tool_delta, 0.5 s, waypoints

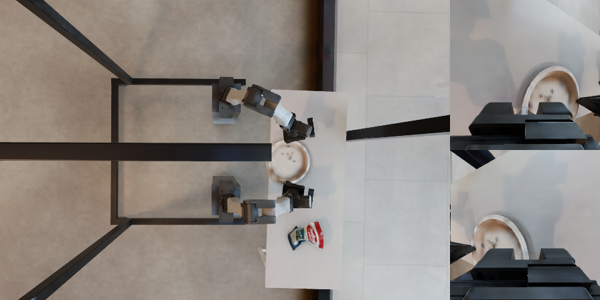R 352 1969 -157, 33 86 38, -1 41 -91, 11. L 355 1971 54, 32 87 -37, 2 -39 -92, 12. Camera 1998, 2 100 0, 100 -2 0

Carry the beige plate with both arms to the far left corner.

R517480473499500500489 L517510469499501502488
